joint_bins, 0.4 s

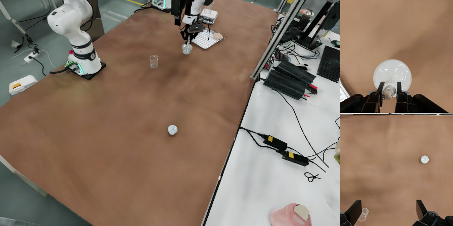R joints 4 2 1 -87 -1 94 5, 588 -476 497, 10 -1 -99, 1 -100 1, 88. L joints -32 42 -22 -91 19 129 -14, 455 4 84, -1 0 -100, -71 -70 0, 23. Camera 858 -1137 869, -22 53 -82, 88 47 7

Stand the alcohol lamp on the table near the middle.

128 128 128 128 128 128 128 253 128 129 128 129 128 127 128 144
